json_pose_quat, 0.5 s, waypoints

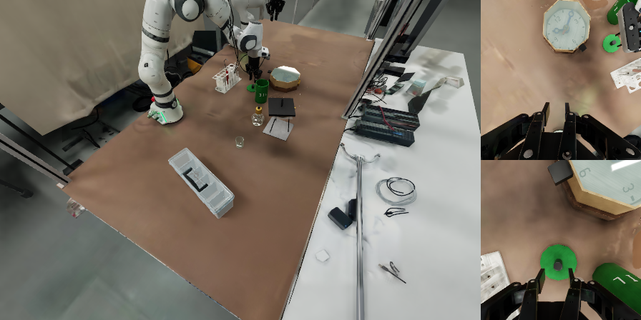R 324 -12 73, -1 0 -100, 95 -31 -1, 44. L 306 315 339, 0 0 -100, -55 -83 0, 30. Camera 852 -1125 857, -29 49 -82, 88 48 -2
{"right": {"position": [0.324, -0.012, 0.073], "rotation": [0.003, -0.809, -0.588, 0.001], "gripper": 0.044}, "left": {"position": [0.306, 0.315, 0.339], "rotation": [0.002, 0.958, -0.288, 0.001], "gripper": 0.030}}

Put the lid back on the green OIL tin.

{"right": {"position": [0.324, -0.012, 0.028], "rotation": [0.002, -0.816, -0.578, 0.001]}}
